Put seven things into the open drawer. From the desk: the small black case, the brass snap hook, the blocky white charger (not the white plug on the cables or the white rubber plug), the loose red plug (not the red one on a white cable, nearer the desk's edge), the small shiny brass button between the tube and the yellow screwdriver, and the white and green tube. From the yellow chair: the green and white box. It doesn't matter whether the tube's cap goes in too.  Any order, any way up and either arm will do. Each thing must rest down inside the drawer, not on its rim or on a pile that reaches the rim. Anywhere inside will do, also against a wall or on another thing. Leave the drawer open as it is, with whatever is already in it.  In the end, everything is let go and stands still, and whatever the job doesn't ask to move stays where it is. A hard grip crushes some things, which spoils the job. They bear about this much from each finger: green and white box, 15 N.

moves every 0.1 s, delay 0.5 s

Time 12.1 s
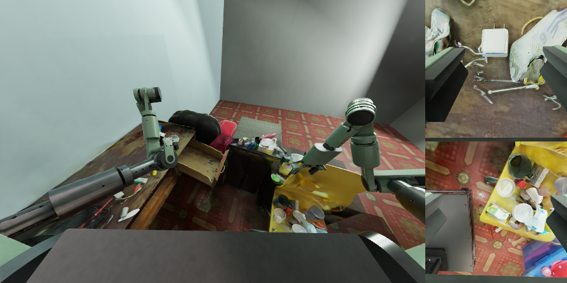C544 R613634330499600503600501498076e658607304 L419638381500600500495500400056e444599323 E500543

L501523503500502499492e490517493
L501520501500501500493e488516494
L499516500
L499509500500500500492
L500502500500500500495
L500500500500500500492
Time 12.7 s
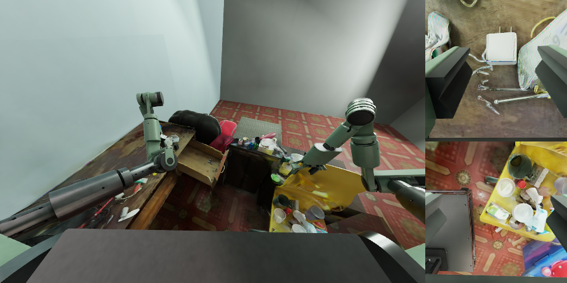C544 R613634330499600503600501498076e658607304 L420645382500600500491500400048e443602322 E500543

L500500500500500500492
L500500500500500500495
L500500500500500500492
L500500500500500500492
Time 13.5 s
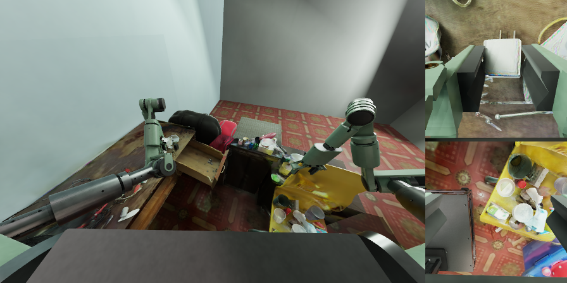C544 R613634330499600503600501498076e658607304 L420651382500600500490500400028e440606320 E500543

L500493500500500500506
L500486500
L500479500e492495508
L500474500e489493511
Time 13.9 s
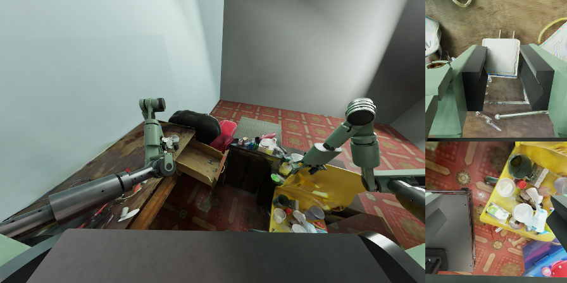C544 R613634330499600503600501498076e658607304 L420651382500600500490500400024e441606320 E500543

L499481500
L500489501
L500495501
hold
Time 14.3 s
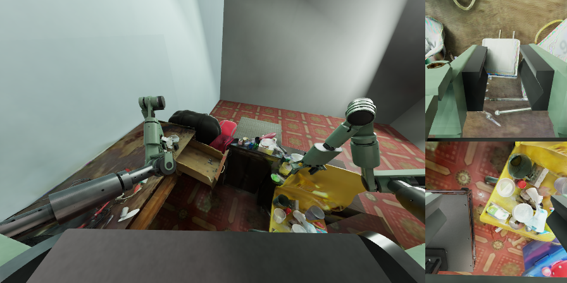C544 R613634330499600503600501498076e658607304 L420647382500600500490500400024e440605321 E500543

hold
hold
L510500499501495500500
L520499499503490501500
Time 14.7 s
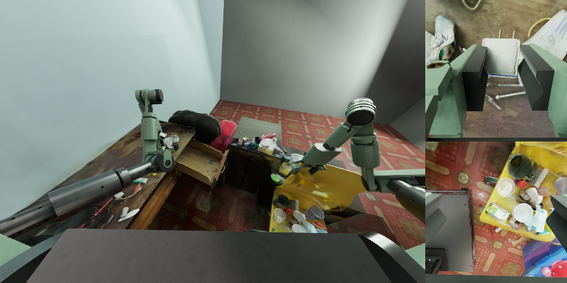C544 R613634330499600503600501498076e658607304 L420640383500600500490500400024e438602324 E500543

L538499498505483502500
L552499497506476502500e488521487
L558500495506475503500
L561500496507473504500
L561505497508473504500
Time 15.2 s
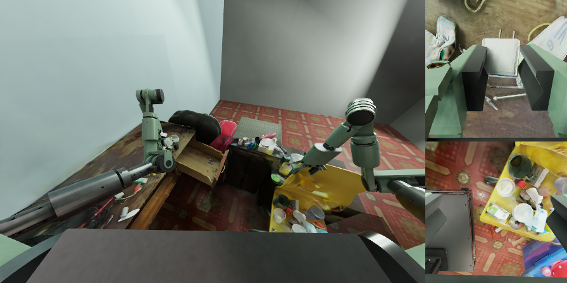C544 R613634330499600503600501498076e658607304 L423640382499600501497501400024e439603323 E500543

L560509497508472503500
L538531501507472503500
L516551506507473504500
L497560507507472504500
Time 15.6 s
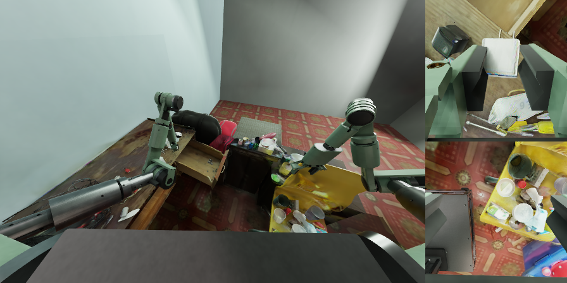C544 R613634330499600503600501498076e658607304 L445639381494599511537512408024e439608319 E500543

L486560509508471504500
L482560508504481503500
L482559509502492501500
L485548508501496500500e482509500
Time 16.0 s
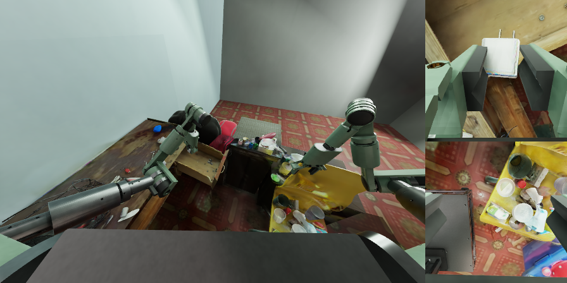C544 R613634330499600503600501498076e658607304 L466648381483597517572524435024e439608317 E500543

L488538505e483504504
L491528505
L493521504
L497510501500500500515
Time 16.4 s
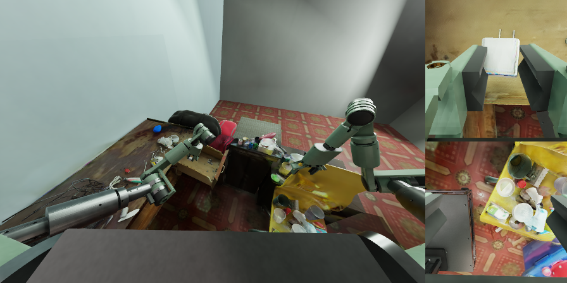C544 R613634330499600503600501498076e658607304 L461674385473595518589532466024e436614313 E500543

L500502500500500500515
L500500500500500500512e497498503
hold
hold
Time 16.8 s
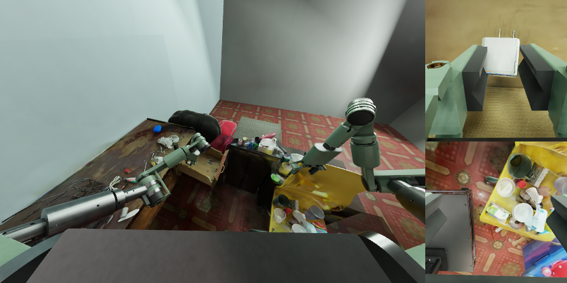C544 R613634330499600503600501498076e658607304 L456690388472594518589532468024e431617313 E500543

hold
hold
hold
hold
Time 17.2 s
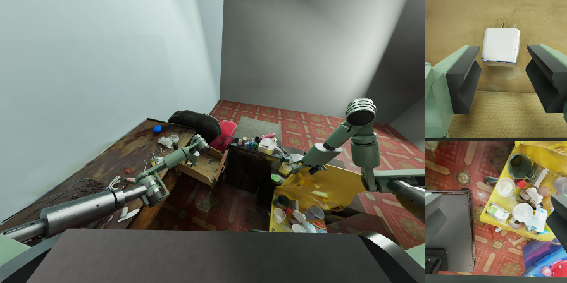C544 R613634330499600503600501498076e658607304 L456691388473595518589532468036e430617314 E500543

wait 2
L503491499
L505482497
L510466494500500500505
L514454491500500500505
L517447489499500497507e501485514
L517443487497499494506e499482518
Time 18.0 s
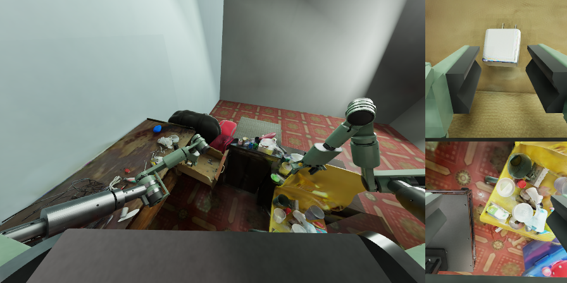C544 R613634330499600503600501498076e658607304 L456691387472595518589532468036e430616314 E500543

L513441489496500493507
L513441490496500492505
L496445501496499492506
L479449512495499492505
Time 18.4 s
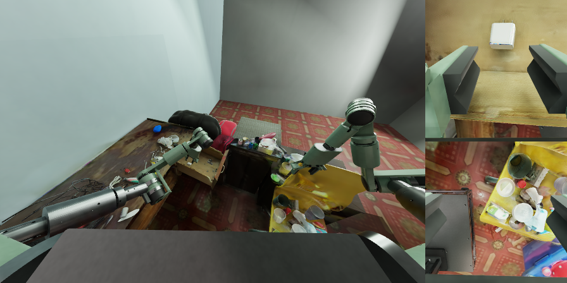C544 R613634330499600503600501498076e658607304 L461675384473595517590531468039e432613316 E500543

L463463523496499492507e467476529
L454477530496499492506e458480527
L450487531496499493507
L453490530496499493505
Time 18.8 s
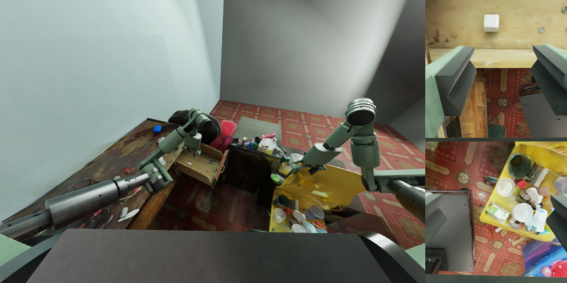C544 R613634330499600503600501498076e658607304 L466653379482598512592521468044e433606322 E500543

L471504518497499496500
L486516509
L496513503
L499503500
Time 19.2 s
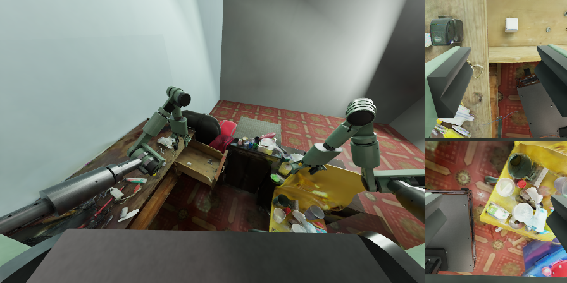C544 R613634330499600503600501498076e658607304 L449636390495600503594506467050e420597334 E500543

hold
hold
L497509501500500500495
L494518502501500500495
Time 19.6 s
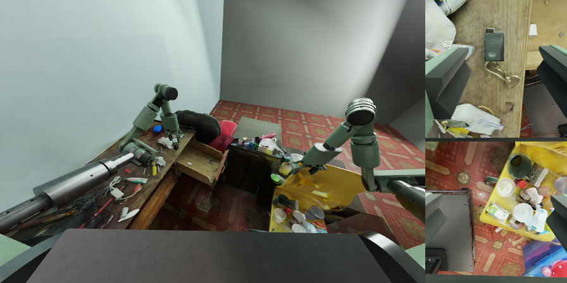C544 R613634330499600503600501498076e658607304 L439639397500600500595500468052e411594338 E500543

L495522501500500500495
L498524500500500500493
L500519500500500500494
L500515499
L500507500500500500492
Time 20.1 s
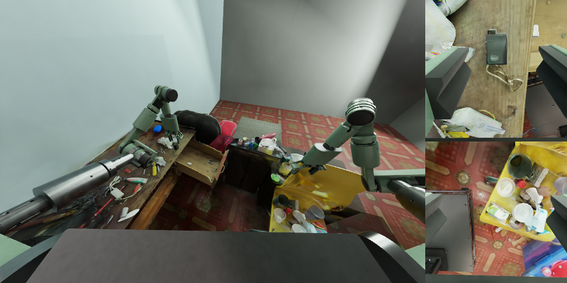C544 R613634330499600503600501498076e658607304 L439640397500600500595500468052e410595337 E500543

L500502500500500500495
L500500500500500500492
L500500499500500500492
L500500500500500500495
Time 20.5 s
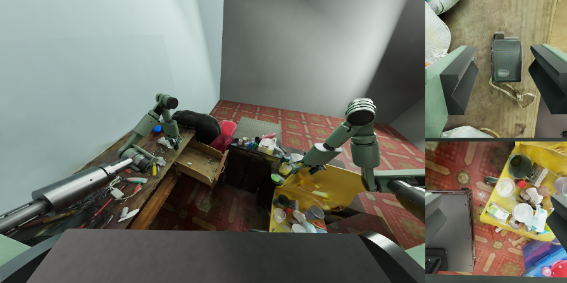C544 R613634330499600503600501498076e658607304 L437650398500600500595500468041e408600335 E500543

L500500500500500500492
L500499500500500500492
L500500500500500500495
L500500500500500500492
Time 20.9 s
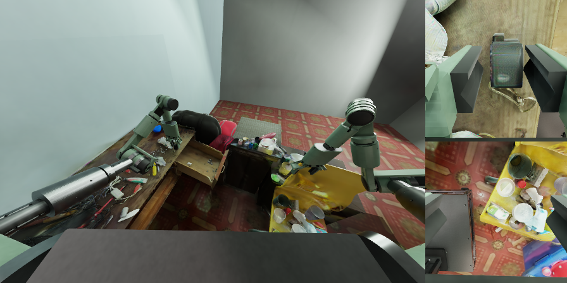C544 R613634330499600503600501498076e658607304 L437651397500600500595500468031e408600334 E500543

L500500500500500500495
L500500500500500500495
L500493500500500500495
L500486500500500500506
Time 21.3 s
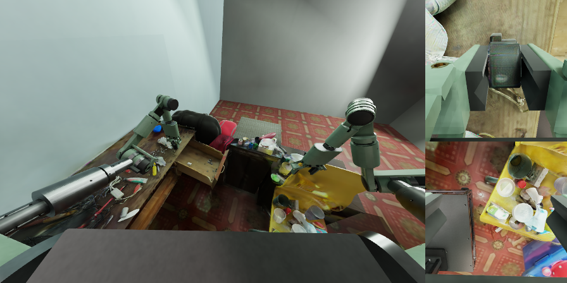C544 R613634330499600503600501498076e658607304 L437651397500600500595500468021e408600334 E500543

L500479500
L500474500
L500480501
L500488501
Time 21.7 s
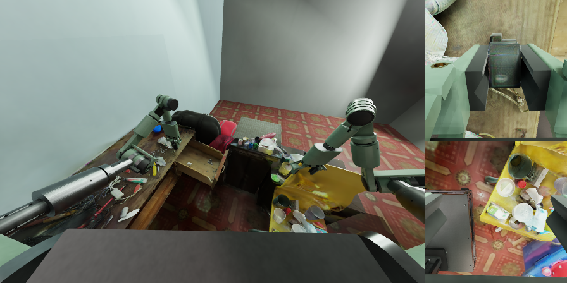C544 R613634330499600503600501498076e658607304 L437651397500600500595500468021e408600335 E500543

L500495500
hold
hold
hold
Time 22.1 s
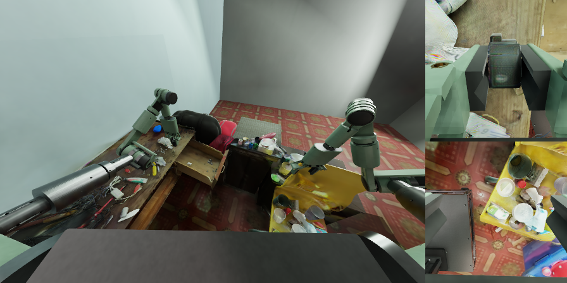C544 R613634330499600503600501498076e658607304 L437642397500600500595501467021e409596337 E500543

L510499499501500501500
L520499498503500502500
L539499497505501504500
L553498496507501506500
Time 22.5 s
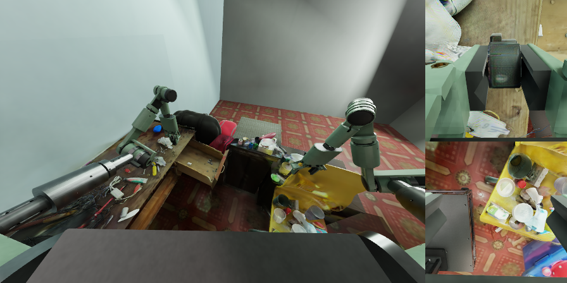C544 R613634330499600503600501498076e658607304 L437640397500600501595501467021e410595337 E500543

L560501495508501507500
L562505494508501507500
L543528496509502507500
L523549500509502507500
L499560501508500507500
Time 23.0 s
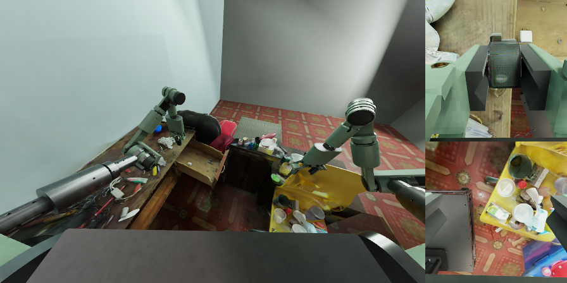C544 R613634330499600503600501498076e658607304 L449640396495600506595507468021e418595335 E500543

L485561503508500507500
L482562507505501505500
L483562511503501503500
L485550512e490506498
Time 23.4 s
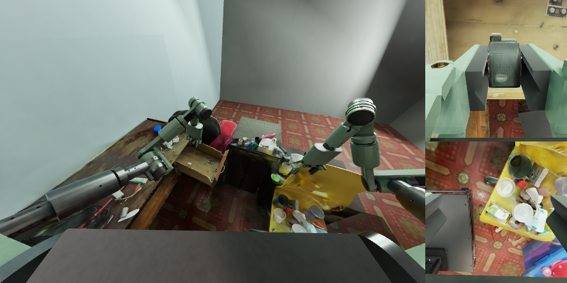C544 R613634330499600503600501498076e658607304 L470648395485597520593521469021e433598328 E500543

L489538511e493499504
L491527509
L494520506
L498510503500500500515
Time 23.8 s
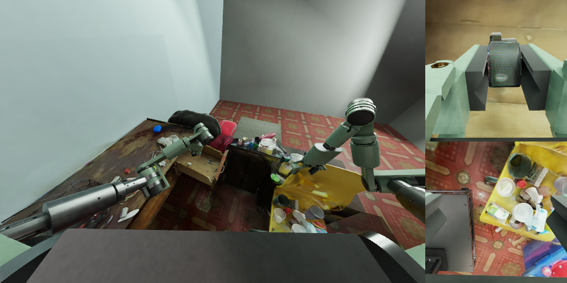C544 R613634330499600503600501498076e658607304 L466674397478593530590531471021e430610320 E500543

L500502501500500500515
L500500500500500500512
hold
hold
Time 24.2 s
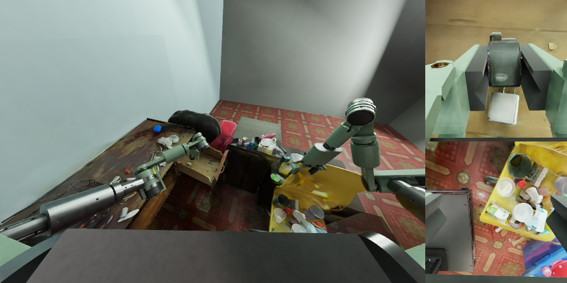C544 R613634330499600503600501498076e658607304 L461690402477592531590532471021e427611320 E500543

hold
hold
hold
hold
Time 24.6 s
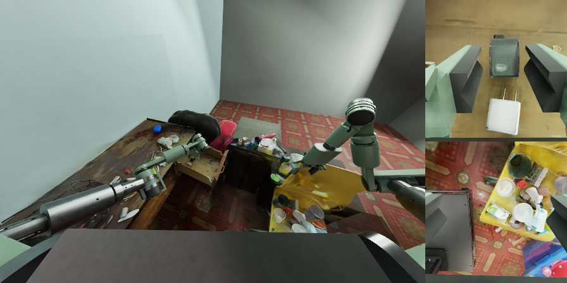C544 R613634330499600503600501498076e658607304 L460691402477592531590532471034e428611320 E500543

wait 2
L503490497
L505481494
L509465490
L513452486
L516444487498489496500
L516441488496478492500e515467521
L516437490496477490505e513463522
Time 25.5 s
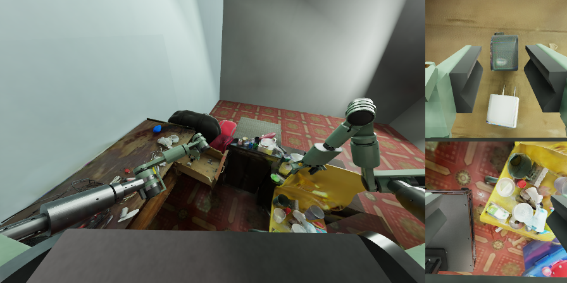C544 R613634330499600503600501498076e658607304 L461688401477592531590532471034e428611320 E500543

L511437490496477490505
L487447491496477490505
L464457492496477490500
L446476493495476491500
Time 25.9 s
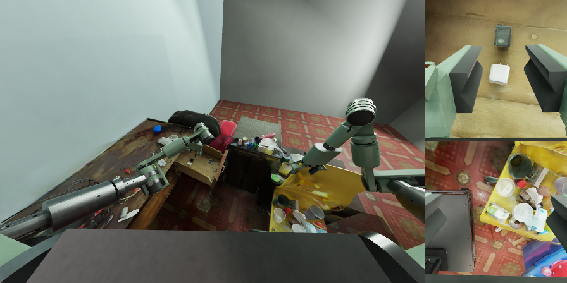C544 R613634330499600503600501498076e658607304 L467668396477594525594528482034e430606323 E500543

L439491495495476491500
L439499495495477491500
L441501496496478491500
L463511497498487495500
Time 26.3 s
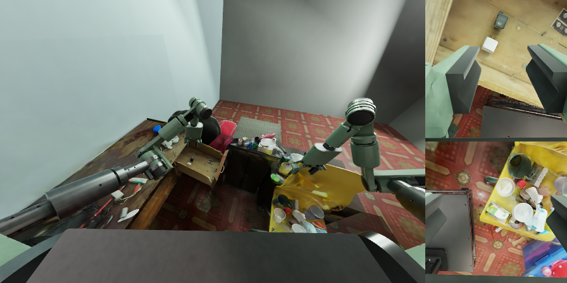C544 R613634330499600503600501498076e658607304 L465643391485598512598513516037e431596330 E500543

L483521498499496499500
L495514499
L499503500
hold
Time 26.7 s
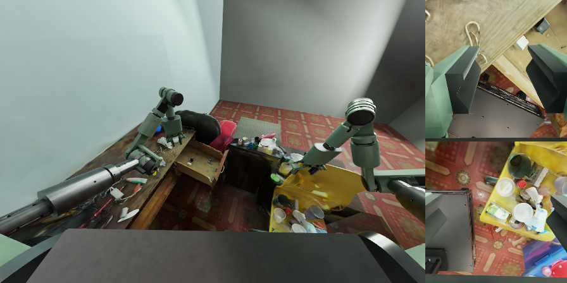C544 R613634330499600503600501498076e658607304 L440639389497600501587502550037e416600333 E500543

hold
hold
L500508501501502499496
L501517502501504499500
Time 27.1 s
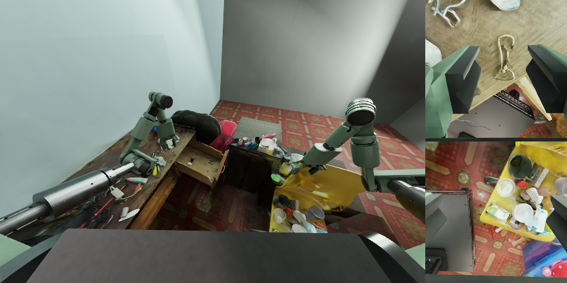C544 R613634330499600503600501498076e658607304 L433644388499600499582501557037e409605331 E500543

L501521501500503500495
L500521501500503500500
L500518500
L500515499
L500508499
L500502500
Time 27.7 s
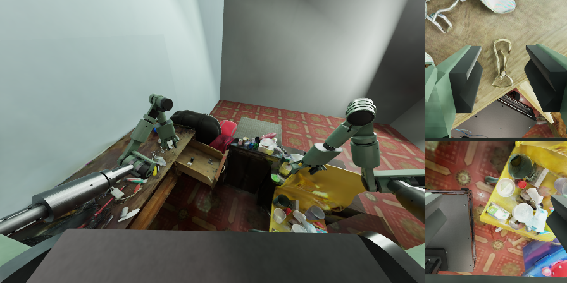C544 R613634330499600503600501498076e658607304 L433649389501600501584499554034e408607330 E500543

hold
hold
hold
hold
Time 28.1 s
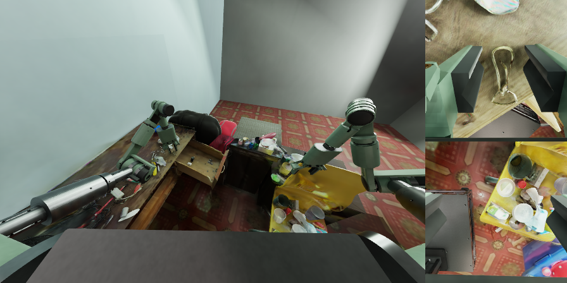C544 R613634330499600503600501498076e658607304 L433656389501600500585499552032e407610328 E500543

L500501500
L500502500
L500503500
L500503500
L500503500
L500502500500500500495
L500501500500500500495
L500500500500500500495
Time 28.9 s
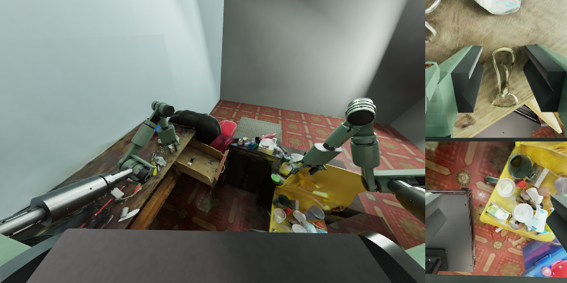C544 R613634330499600503600501498076e658607304 L433656390501600501585499552032e407610328 E500543

L500500500500500500494
L500501500500500500495
L501501501500500500494
L501501500500500500494
